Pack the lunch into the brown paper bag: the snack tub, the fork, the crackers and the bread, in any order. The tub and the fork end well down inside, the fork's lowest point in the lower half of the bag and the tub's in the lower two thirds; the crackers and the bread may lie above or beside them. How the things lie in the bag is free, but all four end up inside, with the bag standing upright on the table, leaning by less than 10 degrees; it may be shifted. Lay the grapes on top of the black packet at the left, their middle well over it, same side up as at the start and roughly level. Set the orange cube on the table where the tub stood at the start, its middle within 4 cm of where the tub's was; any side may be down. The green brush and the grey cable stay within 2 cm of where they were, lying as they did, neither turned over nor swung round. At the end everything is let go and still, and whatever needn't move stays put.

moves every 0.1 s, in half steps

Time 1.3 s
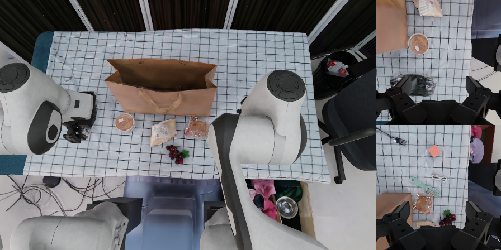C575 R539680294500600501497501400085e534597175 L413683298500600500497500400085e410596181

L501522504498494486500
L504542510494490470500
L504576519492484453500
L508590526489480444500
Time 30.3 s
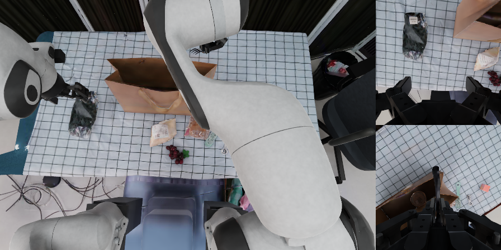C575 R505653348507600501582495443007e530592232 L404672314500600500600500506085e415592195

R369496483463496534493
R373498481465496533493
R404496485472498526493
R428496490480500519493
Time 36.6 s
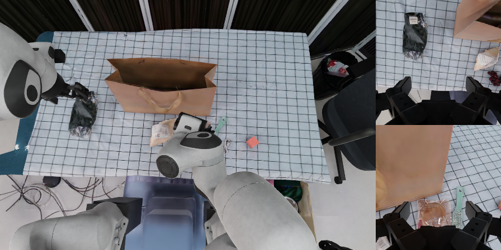C575 R506720310528577557593494464085e536589211 L404672314500600500600500506085e415592195

R497604514502498511500
R498602513501498510500
R500604511500500508500
R498586510
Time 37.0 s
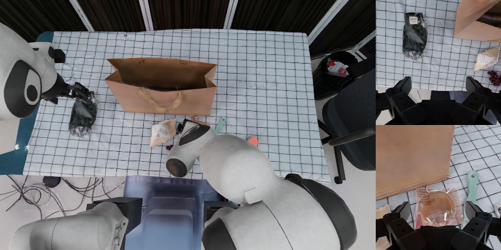C575 R506741310522579556593499464085e527593233 L404672314500600500600500506085e415592195

R497566511
R498528510
R498506504
R501494504
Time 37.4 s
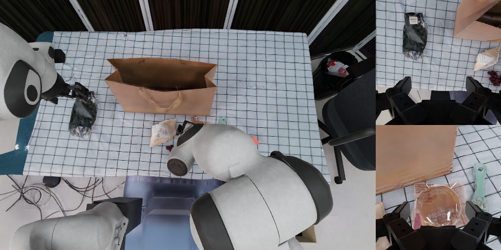C575 R506747311522579557593500464085e523596242 L404672314500600500600500506085e415592195

R503498503
hold
R501500504
R501500504
hold
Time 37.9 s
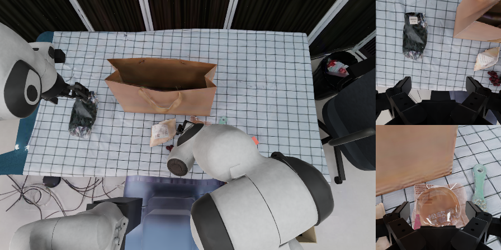C575 R506747312522579557593500464085e523596242 L404672314500600500600500506085e415592195

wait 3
R500506500
R500512500
R500510500
R499510501
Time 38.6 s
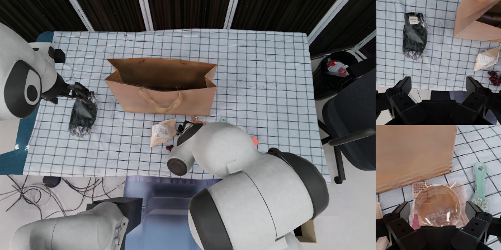C575 R506749312522579557593500464085e522597243 L404672314500600500600500506085e415592195

R499510501
R499510501
R498510504
R498510504
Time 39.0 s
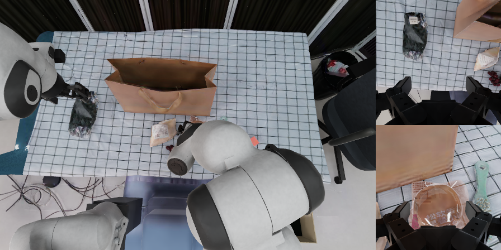C575 R506751312522579557593500464085e522598245 L404672314500600500600500506085e415592195

R500510503
R500510503
R498510504
R500508503
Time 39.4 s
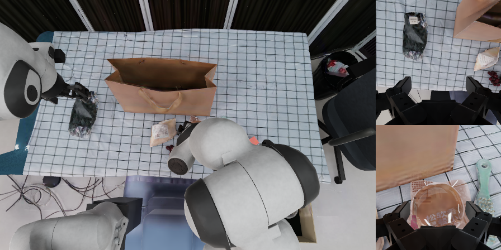C575 R506753312522579557593500464085e521600247 L404672314500600500600500506085e415592195

R500510503
R501510504
R500510503
R500506503
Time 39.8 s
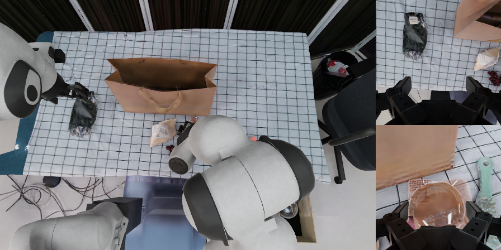C575 R507755313522579557593499464085e520601250 L404672314500600500600500506085e415592195

hold
hold
hold
hold
R500498497501500501460
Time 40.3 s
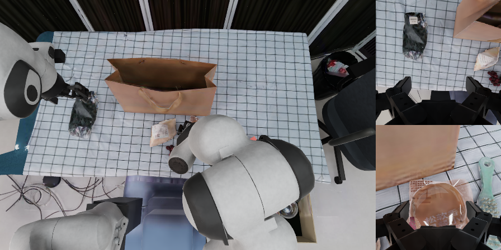C575 R506755313522579557593500464083e520601250 L404672314500600500600500506085e415592195

R500496497500500500460
R501496499501500499460
R500498500501500499460
R500500500500500500460
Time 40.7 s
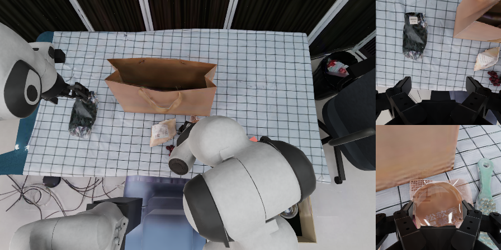C575 R507755313522579558593500464067e521600249 L404672314500600500600500506085e415592195

R499500499500500500460
R499480493500500500460
R499460487
R498424480
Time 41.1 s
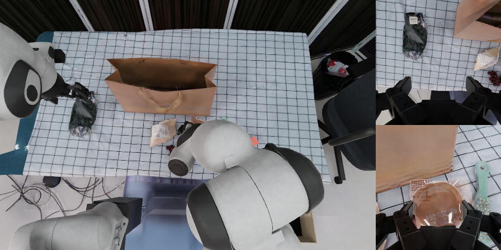C575 R506749312522579558593500464067e523597242 L404672314500600500600500506085e415592195

R499404476
R502398479499500496490
R503404483499498490490
R503408492498498486490
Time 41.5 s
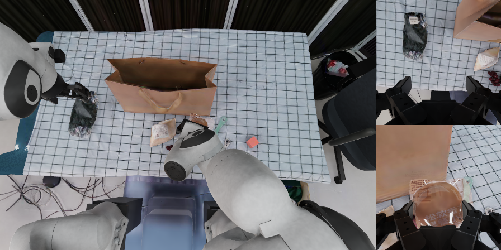C575 R506728309524577558594496466067e532590219 L404672314500600500600500506085e415592195

R500406497498498486490
R500400497498498486490
R500398497496498487490
R502390496492498488490
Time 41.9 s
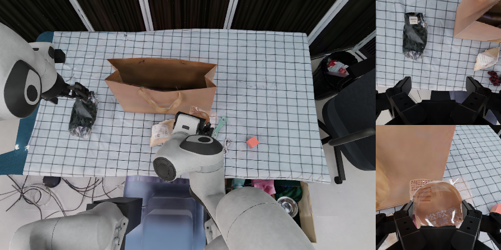C575 R506707309531576558594487468067e541590199 L404672314500600500600500506085e415592195

R499382499489496488490
R491374511482494492490
R481374523476492498490
R456394555464490509490
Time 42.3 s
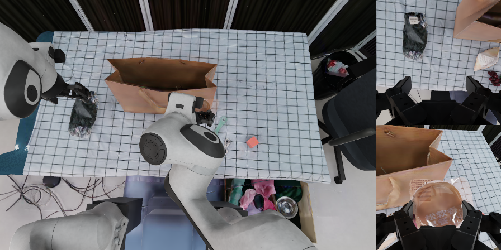C575 R504681312530582549595480475067e548593192 L404672314500600500600500506085e415592195

R438416577456490514490
R419460600453490520490
R413482609454490524490
R414498602458488525490
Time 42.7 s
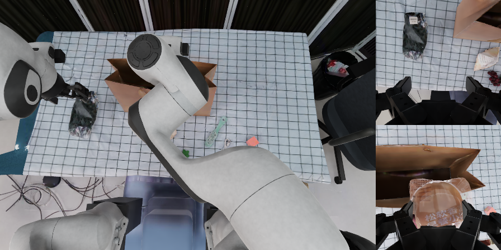C575 R488673332514597522599489488067e537590215 L404672314500600500600500506085e415592195

R420496596458490525490
R439494570470492520490
R457494551478494515490
R484494518490498507490
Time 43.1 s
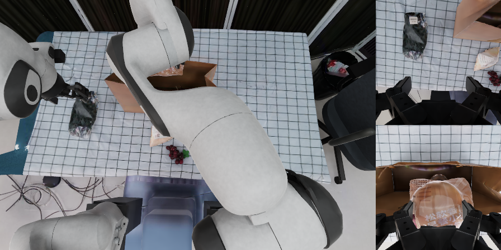C575 R477673346500600502600500494067e524594234 L404672314500600500600500506085e415592195

R496494504
hold
hold
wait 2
R501526499
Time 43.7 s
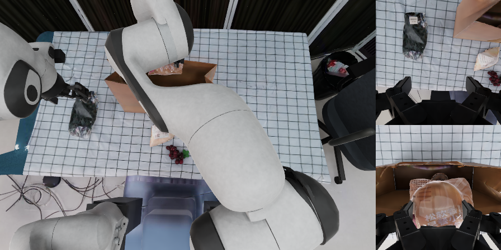C575 R476673346500600501600500494067e523594235 L404672314500600500600500506085e415592195

R501552499
R503586497
R503596500
R504600499
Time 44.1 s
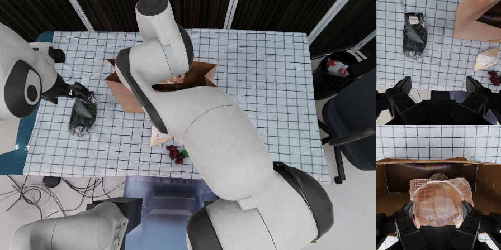C575 R477690345501600501600499494067e521595237 L404672314500600500600500506085e415592195

R503600500
R503598500
R503600500
R504596499
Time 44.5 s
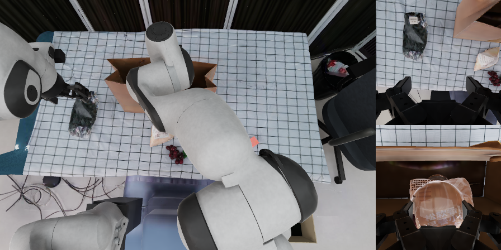C575 R479712344501600501600499494067e518598243 L404672314500600500600500506085e415592195

R503592500
R500566500
R499548501
R499530501
